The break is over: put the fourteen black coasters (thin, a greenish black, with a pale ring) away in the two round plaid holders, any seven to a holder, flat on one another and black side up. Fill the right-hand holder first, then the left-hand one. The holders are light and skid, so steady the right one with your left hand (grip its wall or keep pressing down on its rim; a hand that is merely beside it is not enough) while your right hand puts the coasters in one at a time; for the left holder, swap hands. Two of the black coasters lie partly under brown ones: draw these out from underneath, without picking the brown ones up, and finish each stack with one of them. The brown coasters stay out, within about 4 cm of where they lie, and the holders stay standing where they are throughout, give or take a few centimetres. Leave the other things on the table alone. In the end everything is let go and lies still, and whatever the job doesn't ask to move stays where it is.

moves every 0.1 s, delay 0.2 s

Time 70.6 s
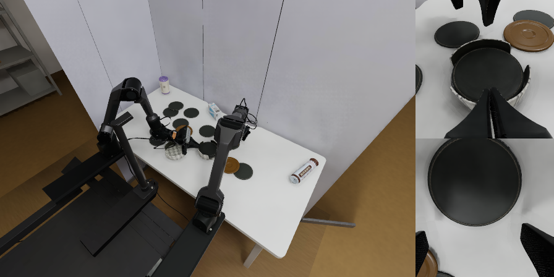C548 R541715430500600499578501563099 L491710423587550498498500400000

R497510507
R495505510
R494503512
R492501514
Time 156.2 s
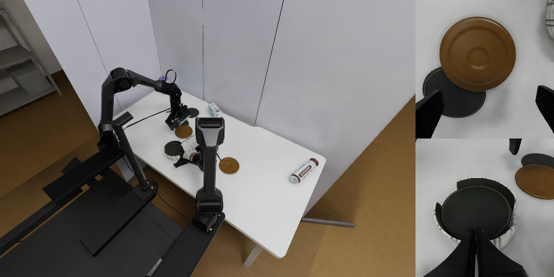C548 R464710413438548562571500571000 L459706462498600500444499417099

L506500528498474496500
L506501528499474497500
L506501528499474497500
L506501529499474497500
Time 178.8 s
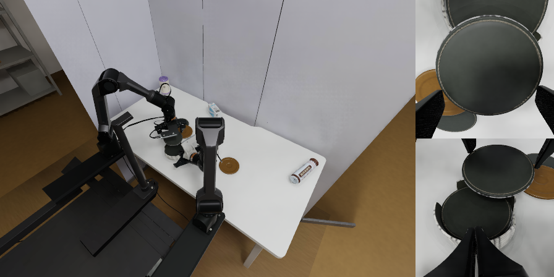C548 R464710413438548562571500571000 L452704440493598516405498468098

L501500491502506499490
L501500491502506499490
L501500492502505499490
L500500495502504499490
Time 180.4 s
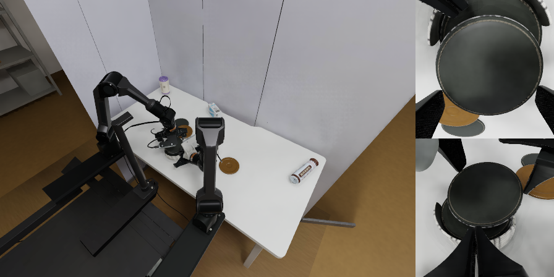C548 R464710413438548562571500571000 L454708431495597526402501478098

L502504491
L503503491
L503503492
L503502493
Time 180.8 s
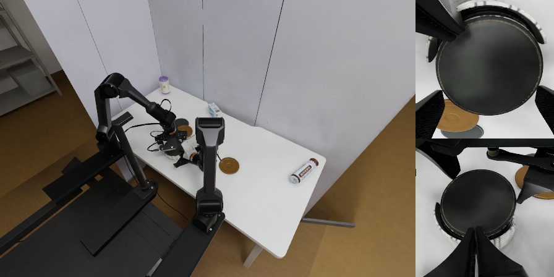C548 R464710413438548562571500571000 L454709427495596526402501478098

L502502496
L501502498
L500501498500500500514
L500501498
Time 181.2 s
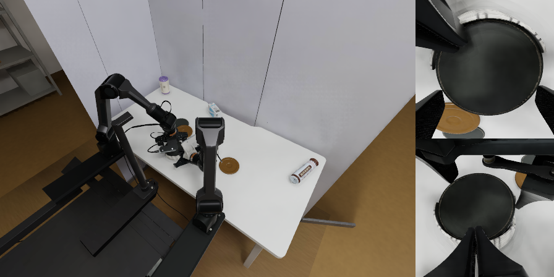C548 R464710413438548562571500571000 L455710426495596526402501478098

L500502498
L500502498
L500502499
L500502499
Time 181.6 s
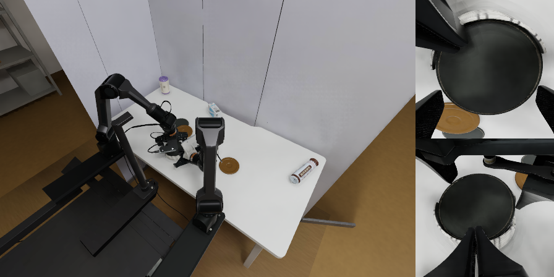C548 R464710413438548562571500571000 L455710426495596526402501478099

L499496504498500500500
L498491510496500500500
L497486523493500499500
L496484533491500499500
L496487531492500499500
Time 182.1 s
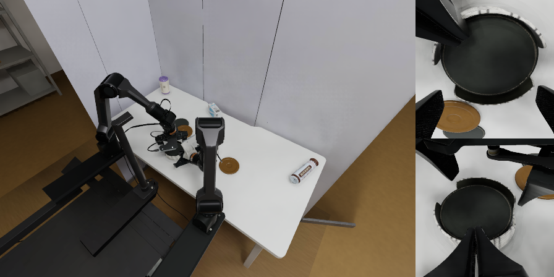C548 R464710413438548562571500571000 L455708428496597524402501478099

L499492532493500499500
L502496535493499499500
L503498539493499498500
L503500542494499498500
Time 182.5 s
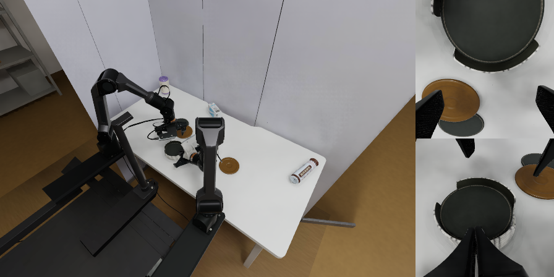C548 R464710413438548562571500571000 L453705439497599516403500476099

L503504542494499499500
L503505541494499499500
L503506541495499499500
L502506541495499500500
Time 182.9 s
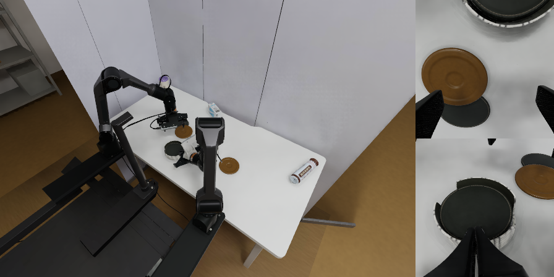C548 R464710413438548562571500571000 L454704453499600509404501473099

L500506541495499500500
L500508541496499501500
L499508539496499501500
L499508534497499501500
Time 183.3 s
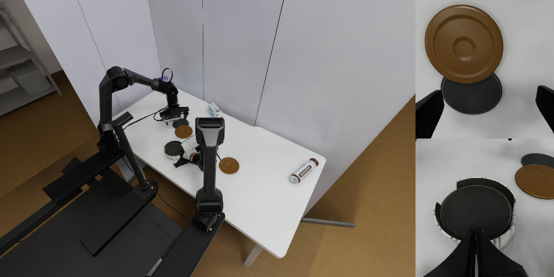C548 R464710413438548562571500571000 L455706468500600505404502471099

L499507526497499501500
L499506520
L499505516
L499504514497499501500
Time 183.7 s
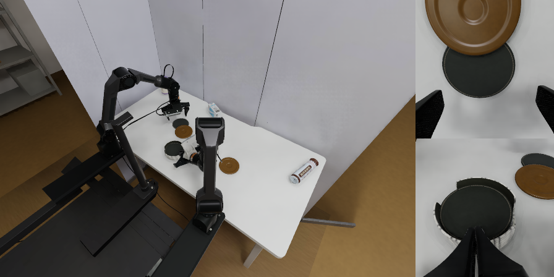C548 R464710413438548562571500571000 L455708480500600504405501469099

L499504512
L499504509
L499503508
L499503507
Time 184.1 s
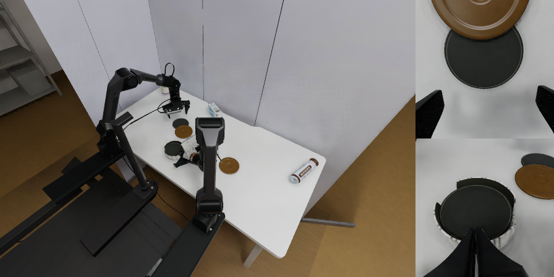C548 R464710413438548562571500571000 L455709485500600503405501468099

L499503507
L498503507
L498503504
L498502501
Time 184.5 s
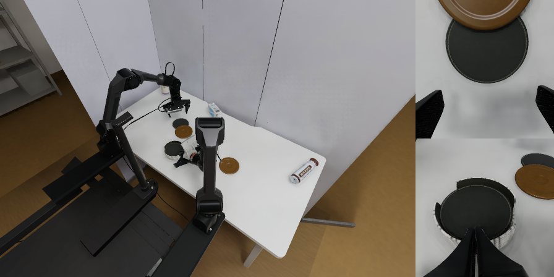C548 R464710413438548562571500571000 L455709488500600503405501468099

L499502499
L499502499
L499502499
L499502499
L499502499
L499502499
L499501499
hold
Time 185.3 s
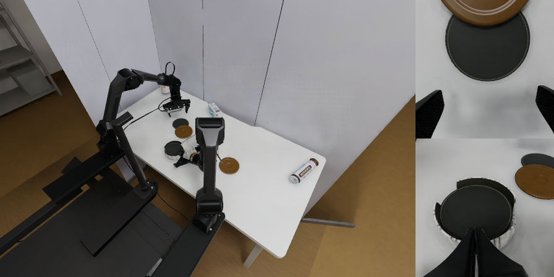C548 R464710413438548562571500571000 L455710489500600502405500468099

hold
hold
L500508500
L500516500
L501522500
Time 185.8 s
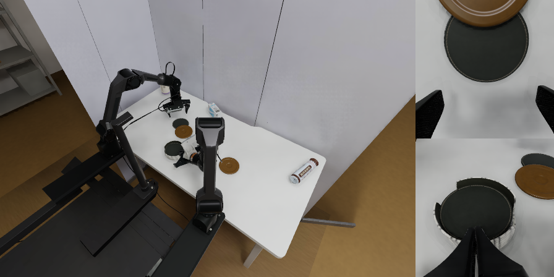C548 R464710413438548562571500571000 L455710488499600501405500468099

L501525500
L502521498
L502517497
L503510493
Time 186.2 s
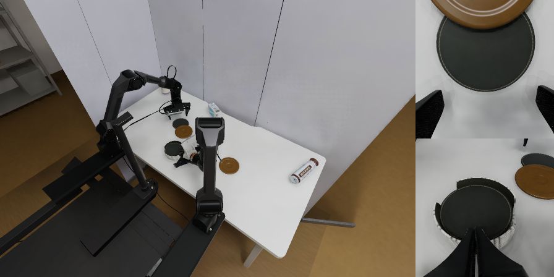C548 R464710413438548562571500571000 L455716488499600500405499468099

L504506490
L505504487
L506503486500499499500
L505503490
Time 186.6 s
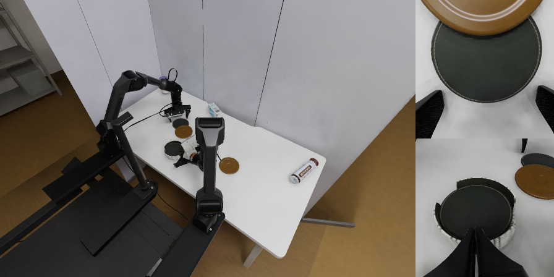C548 R464710413438548562571500571000 L456720487499600500405499469099

L504503494
L502503495501500499481
L501502496500500499481
L501502496500499499486
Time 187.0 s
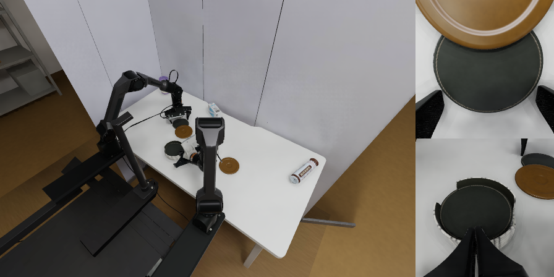C548 R464710413438548562571500571000 L457720485499600500405499468097

L501502496500500500486
L501502496500500500486
L501500496503500500490
L501498497505500501490
L501493497510499503490
L500489498514500505490
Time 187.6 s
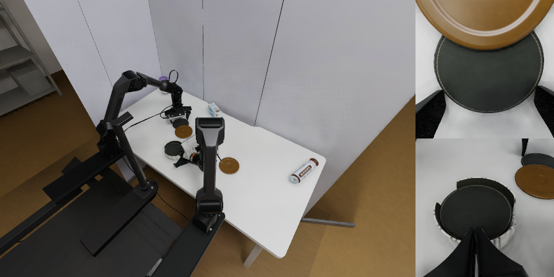C548 R464710413438548562571500571000 L457720485499600501405500468095

L500488501514500504490
L499487505514500504490
L497491513509500502490
L495493519506500500490
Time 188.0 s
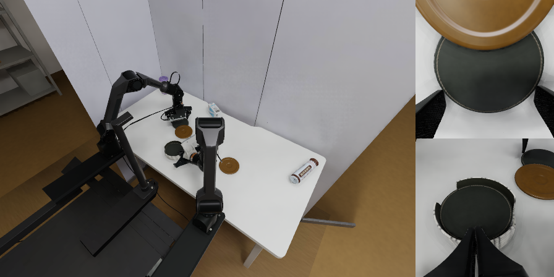C548 R464710413438548562571500571000 L456718484494599513405498468095

L493495522503501499490
L494495525
L495488523
L497481518
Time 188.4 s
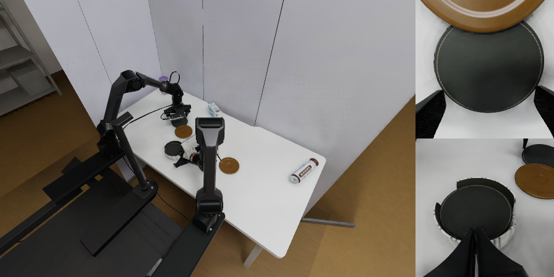C548 R464710413438548562571500571000 L455716489492598518406499467095

L498478496
L500475477500502500490
L501481477
L501488469
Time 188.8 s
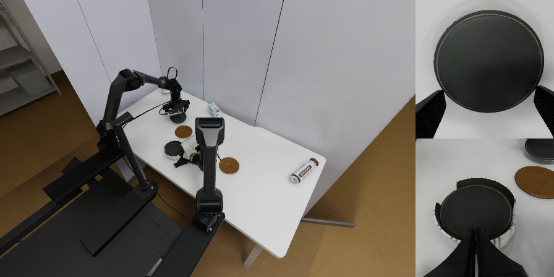C548 R464710413438548562571500571000 L453712493493598519405499468095

L499493463500501499490
L499494456500502499490
L502493456
L503493456501502498490
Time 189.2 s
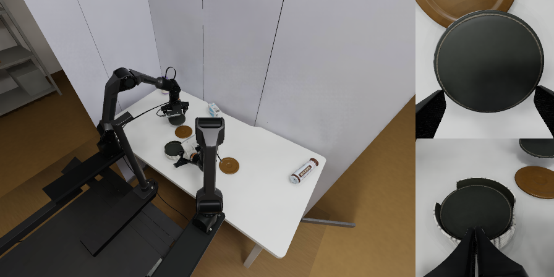C548 R464710413438548562571500571000 L452708482492598518405498470095

L503493457501502498490
L502494458500503498490
L502495458500503498490
L502495457500502497490
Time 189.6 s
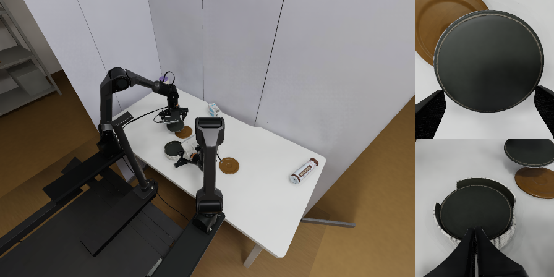C548 R464710413438548562571500571000 L452706467492598517404497473095

L502497456500502497490
L501498459499502497490
L501499463499501497490
L502499470499501497490
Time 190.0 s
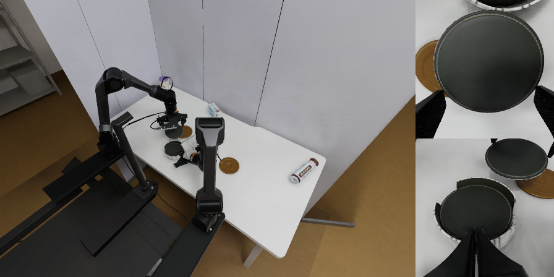C548 R464710413438548562571500571000 L452705453493598516403497476095

L502500475499500497490
L502500479
L502500482499500498490
L502500485
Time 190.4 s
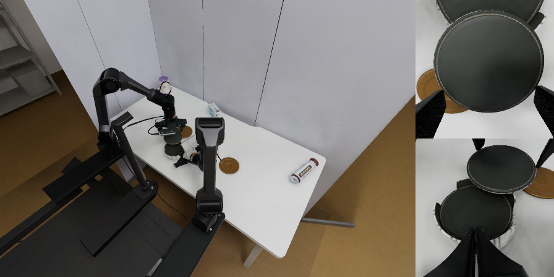C548 R464710413438548562571500571000 L452705444494599515403497478095

L502500487499500497490
L501500488
L501500488
L502500488499500498490
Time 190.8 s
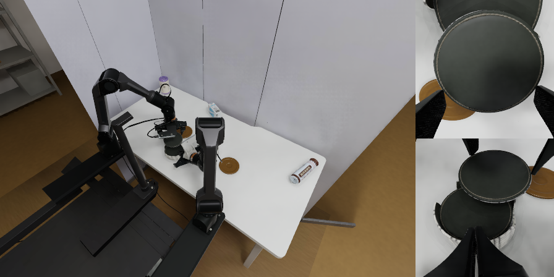C548 R464710413438548562571500571000 L452705439494599514402498478095

L502499490
L501499493
L502499496
L502499497
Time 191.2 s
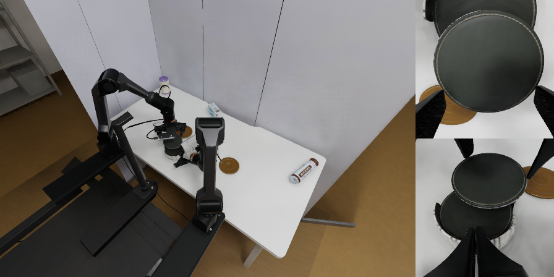C548 R464710413438548562571500571000 L452706437494599514402498478095

L502499497
L502499497
L502499497
L502499497
L501499498
hold
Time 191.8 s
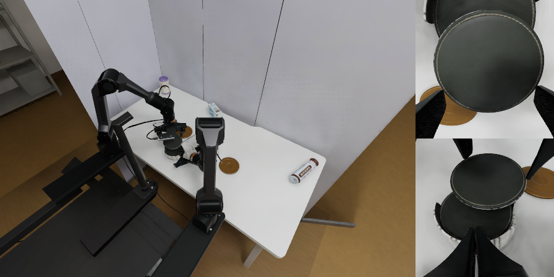C548 R464710413438548562571500571000 L452706436495599514402498478095

hold
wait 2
L502505496503500500490
L503509493506500501490
L504511489506500501490
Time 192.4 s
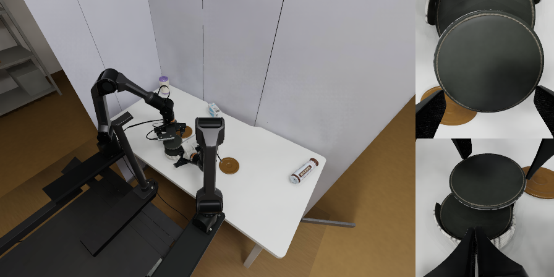C548 R464710413438548562571500571000 L452705435496599514403499478095

L503513489506501502490
L502511489503501502490
L502509489
L502506491
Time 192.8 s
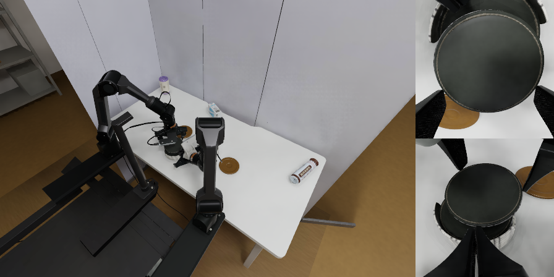C548 R464710413438548562571500571000 L454708431496598519403500477095

L502505491
L503504493
L503503494
L503502497
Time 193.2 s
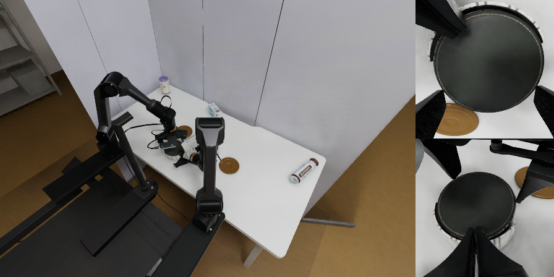C548 R464710413438548562571500571000 L454709428495598519403500478095

L503502498
L503502498501500500514
L503502498501500500506
L503502498
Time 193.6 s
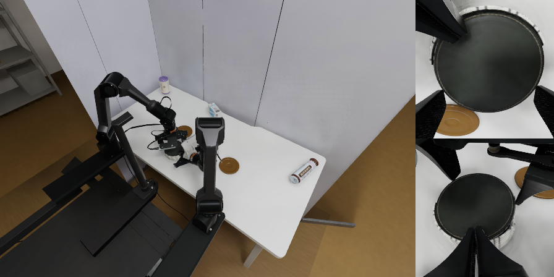C548 R464710413438548562571500571000 L454709427495598520402500478095

L503502500
L502502501
L502502501
R500496500 L500496506498501500500
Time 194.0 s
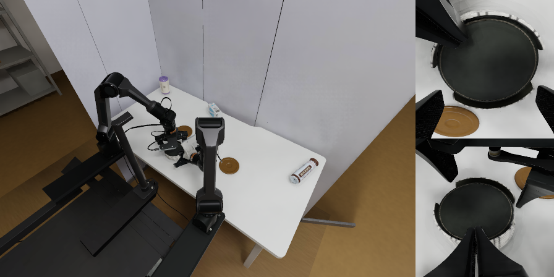C548 R464710413438548562571500571000 L455710426495598520403500477099

R500493500 L499492510497501500500
R500492500 L499489512496501499500
R499493500 L499488511496500499500
R498494499 L498489510497500499500
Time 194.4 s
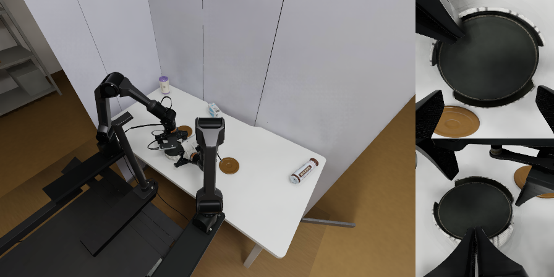C548 R465710413439549562571499570000 L454709428495598518402499478099

R497494499 L498490508497500500500
R497494499 L497490508
R496494499 L497490508497501500500
R496494499 L497491508
